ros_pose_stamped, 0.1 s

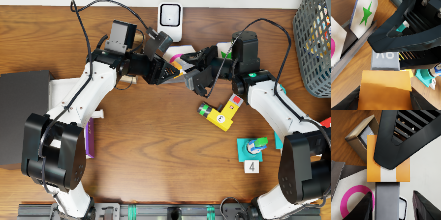R 420 -38 187, 38 82 -42, 47 22 86, 37. L 394 2 189, 13 -84 -52, -73 -44 53, 38. Camera 26 34 900, 33 -2 -94, 0 -100 2
right_pose: {position: {x: 0.4202, y: -0.0378, z: 0.1868}, orientation: {x: 0.317, y: 0.780, z: 0.538, w: 0.024}}
right_gripper: {position: 0.0366}
left_pose: {position: {x: 0.3935, y: 0.0021, z: 0.1888}, orientation: {x: 0.811, y: -0.321, z: 0.246, w: 0.422}}
left_gripper: {position: 0.0385}

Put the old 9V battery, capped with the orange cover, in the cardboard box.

right_pose: {position: {x: 0.4186, y: -0.0410, z: 0.1885}, orientation: {x: 0.315, y: 0.780, z: 0.541, w: 0.022}}
right_gripper: {position: 0.0372}
left_pose: {position: {x: 0.3956, y: 0.0058, z: 0.1888}, orientation: {x: 0.814, y: -0.316, z: 0.248, w: 0.420}}
left_gripper: {position: 0.0000}
